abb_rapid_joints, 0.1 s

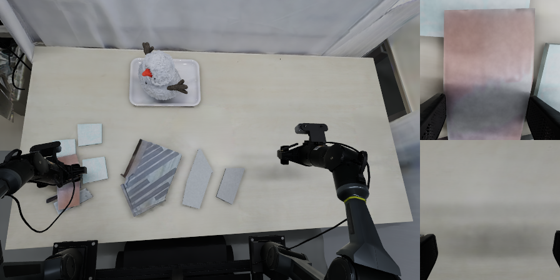R joints -16 86 -54 8 48 -23, 307 -370 155, 26 1 -97, 3 -100 0, 98. L joints 12 104 -40 -2 32 4, 244 357 23, -2 -1 -100, 17 -99 0, 70. Camera 154 -1 871, 25 -13 -96, -1 -99 13
T_ROB_R: MoveAbsJ [-16.3,86.4,-54.2,7.8,47.7,-22.8], vmax, fine, tool0;
T_ROB_R: g_MoveTo 98.3;
T_ROB_L: MoveAbsJ [11.8,103.8,-39.6,-1.8,31.7,4.5], vmax, fine, tool0;
T_ROB_L: g_MoveTo 70.4;

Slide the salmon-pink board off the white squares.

T_ROB_R: g_MoveTo 98.6;
T_ROB_L: MoveAbsJ [11.9,103.1,-39.3,-1.6,30.9,4.4], vmax, fine, tool0;
T_ROB_L: g_MoveTo 30.1;
